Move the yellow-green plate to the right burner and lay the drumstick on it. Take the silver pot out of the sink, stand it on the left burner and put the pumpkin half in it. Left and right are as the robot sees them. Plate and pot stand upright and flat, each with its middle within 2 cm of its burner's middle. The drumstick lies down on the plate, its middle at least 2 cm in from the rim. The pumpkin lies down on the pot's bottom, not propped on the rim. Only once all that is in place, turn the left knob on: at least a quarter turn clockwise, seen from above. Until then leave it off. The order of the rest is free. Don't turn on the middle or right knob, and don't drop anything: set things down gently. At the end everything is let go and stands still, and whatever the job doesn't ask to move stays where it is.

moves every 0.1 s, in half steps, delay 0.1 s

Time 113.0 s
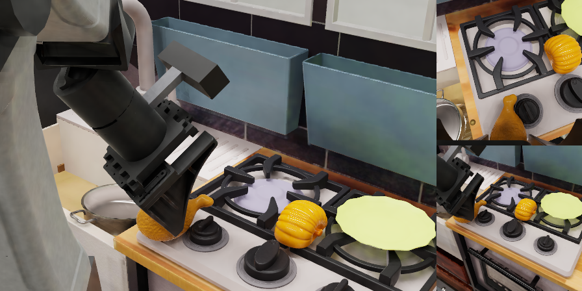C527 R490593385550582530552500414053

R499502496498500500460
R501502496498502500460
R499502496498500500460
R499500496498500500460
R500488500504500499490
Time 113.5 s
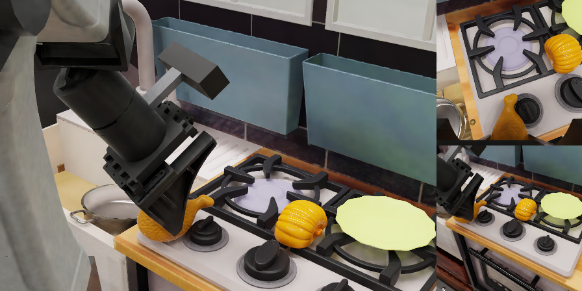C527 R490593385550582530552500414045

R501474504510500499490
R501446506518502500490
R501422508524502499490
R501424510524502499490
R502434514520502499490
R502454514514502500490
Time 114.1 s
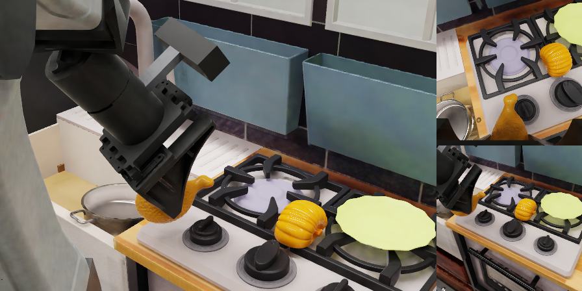C527 R490584385550578537552508415045

R502468512510502499490
R502472512508500499490
R502472514508502499490
R504472514510502499490
R502472516510502499490
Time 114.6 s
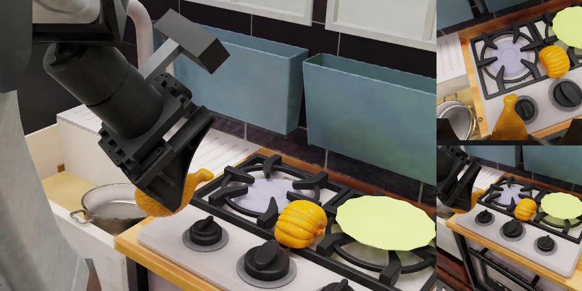C527 R490583385550579537552507415045

R502476514510502499490
R503482510506502499490
R502492504
hold
hold
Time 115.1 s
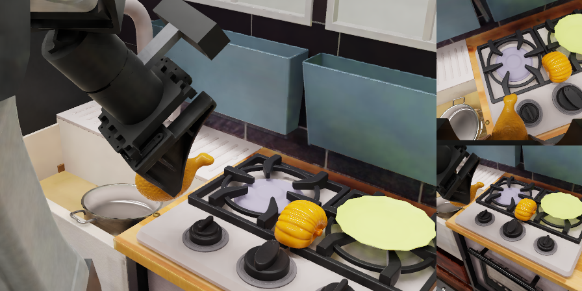C527 R490580387550577540551511415045

hold
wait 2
R510498499
R520496499
R550490498500502500490
R574484496
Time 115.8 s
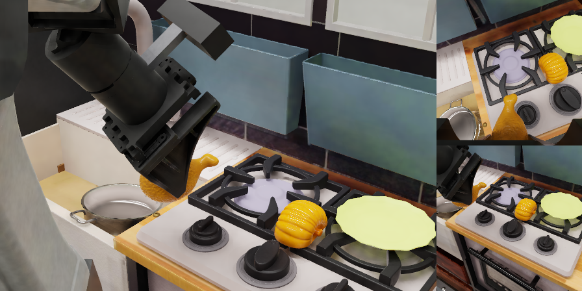C527 R493580386552577537548509413045

R606476496500496500490
R625470502502490498490
R640472506498480496490
R644482509493470493490
R638498510489460493490
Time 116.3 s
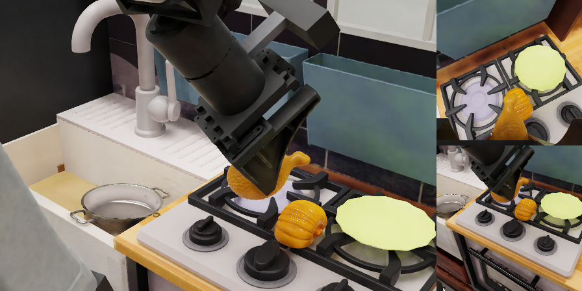C527 R521576381555578531541507409045

R633504511489454491490
R615506513493452491490
R601504517494454489490
R575510518497458490490
R557520519495464495490
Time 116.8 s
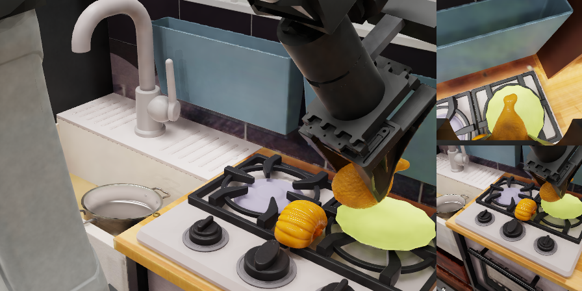C527 R544578379552579534556499417045

R532536516494472501490
R516548514493480507490
R506544511495486509490
R505534509497490506490
R507518509500494502490
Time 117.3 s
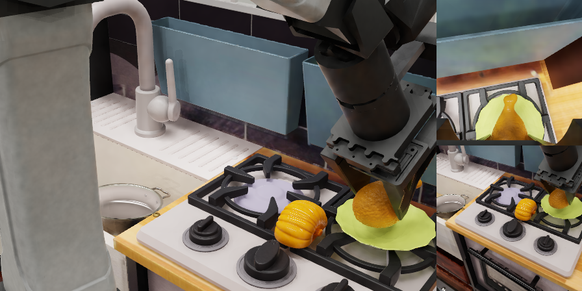C527 R547585379545583534563497423045

R509510509502494500490
R509506509504494499490
R509506509504494499490
R507506509
R507506509
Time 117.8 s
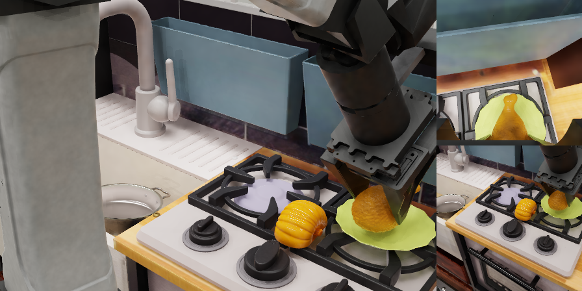C527 R547585380545583534564497423045

R505506507
R505504505
hold
hold
hold
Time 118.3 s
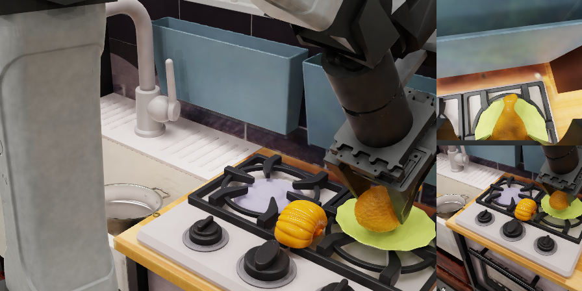C527 R548586381544582536566498425045

hold
hold
R500500498498502500517
R498500498498502500517
R498500498498502500516
R498502498
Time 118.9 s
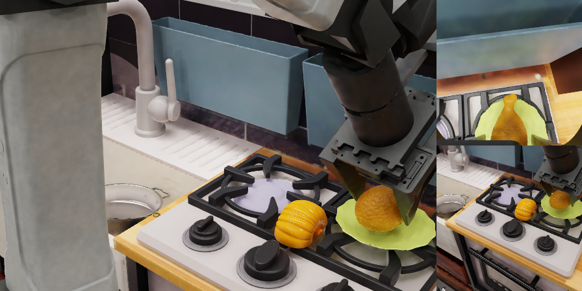C527 R548586381544582537566498425063

R496502499
R496502499
R496502499
R498502496
R500488498504500498500
R500474498507500495500
R498444502512498486500
R497414506518498480500
R478416515519494479466
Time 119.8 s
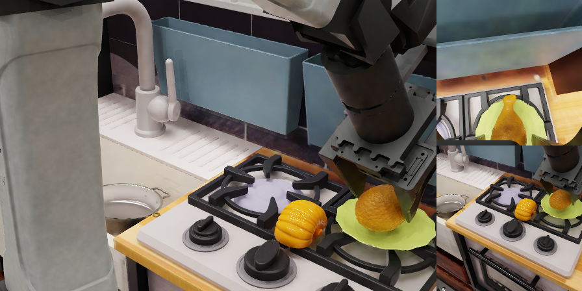C527 R549581381547579539566498425061

R459438524518490482466
R422482536515484490479
R391520544512480496500
R368536551512474498506
R363534560516472496500
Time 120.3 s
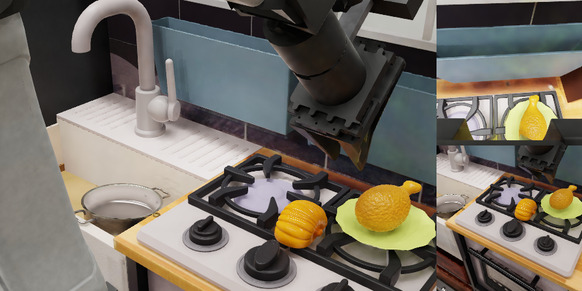C527 R533577389546572551575499434028

R363524566520470495500
R368518570524472495500
R368518572524472499500
R368520570522472501500
R368520572521472503500
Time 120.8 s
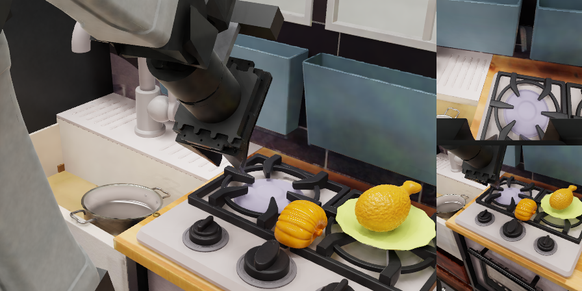C527 R501584402530568567590503456028

R368524572517474506500
R366534570513476506500
R365536566511478509500
R379528562513482508500
R391516565515488508500
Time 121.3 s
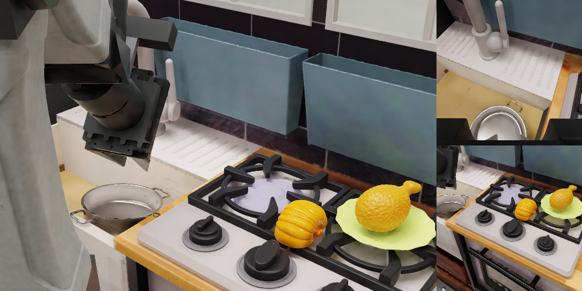C527 R472593413511568573597508478028

R417504561517494508500
R435500557517496508500
R462502537513500504500
R483508522506502503500
R496502515504502501500
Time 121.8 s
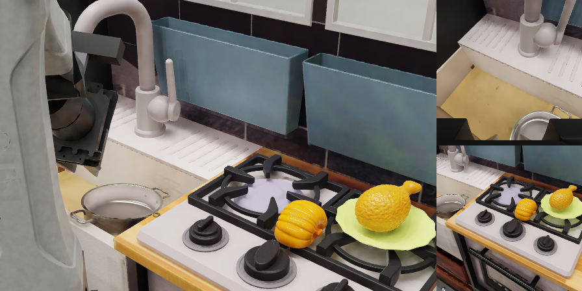C527 R459597420505566575598511484028

R500496512506502501500
R498490512506502501500
R497490510506502501500
R499492510506502501500
R499494508
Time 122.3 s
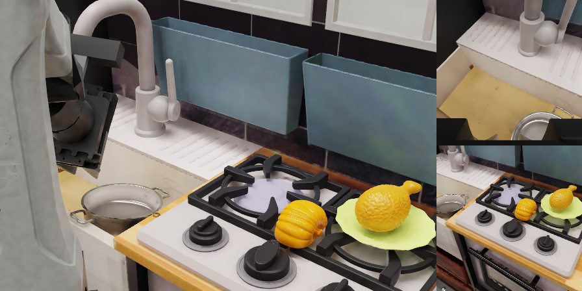C527 R459597421506566575598511483028

R499494506
R499498504
hold
hold
R502502498
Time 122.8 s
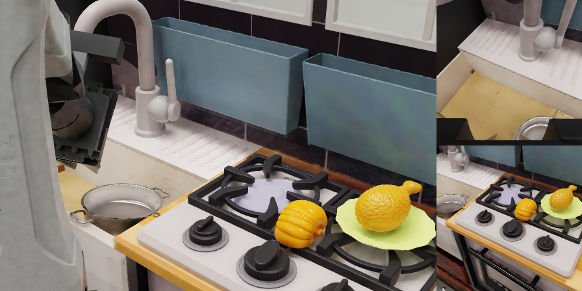C527 R459596422506564577598512482028

R501504496
R499504496
R499504496
R499504496
R501504496
R501504496
R501502496
R499504496
R499504496
R499502496
R501504496
R501504496
R501504496
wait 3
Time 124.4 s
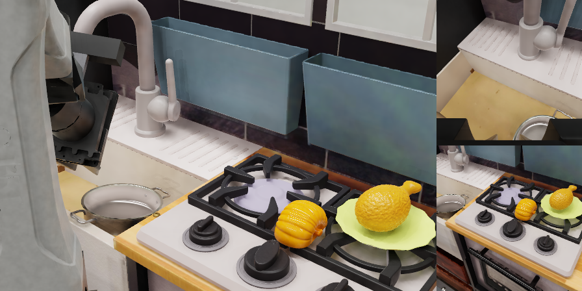C527 R459597422506564577598512482028

hold
R502514498496502501500
R503530496490504499500
R505548493486504498500
R507556491484506498500
R505544493486504498500
R504530498490504499500
R501510504496502499492
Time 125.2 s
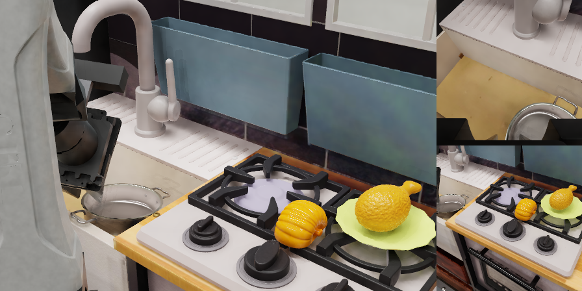C527 R460608418509572569598508479028

R499500508500502500492
R499494510
R499492510
R499492510
R499492510
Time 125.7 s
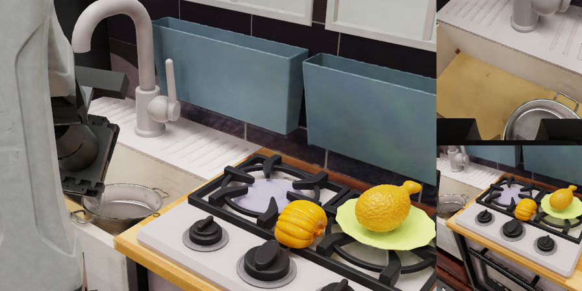C527 R460608418509572568597508479021

R499492510
R499492510502500500493
R499494508500500500493
hold
hold
R501504496
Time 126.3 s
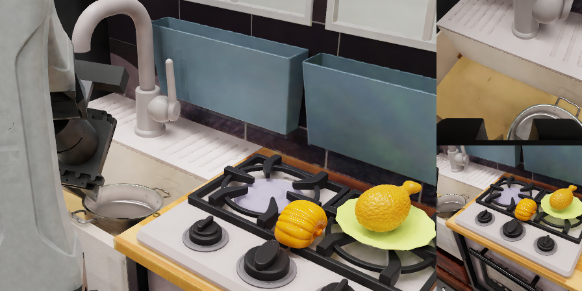C527 R460607420509572569597508479013

R501504496
hold
R500502498500500500486
R500502498500500500486
R500502498500500500494
